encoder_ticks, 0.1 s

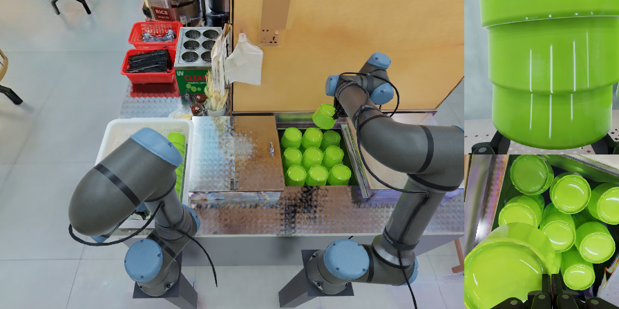R joints -94 -114 -87 -70 103 65, 628 -436 260, 0 19 -98, -94 -34 -6, 4. L joints -37 -90 -155 -29 98 57, 229 450 73, -13 1 -99, -7 -100 0, 78. Camera -197 44 1188, 56 -1 -83, -1 -100 0
973,752,1061,1251,3215,2792,4,1622,1024,290,1714,3162,2691,78

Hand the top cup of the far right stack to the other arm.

1012,801,988,1282,3312,2832,0,1640,1002,272,1771,3135,2706,78
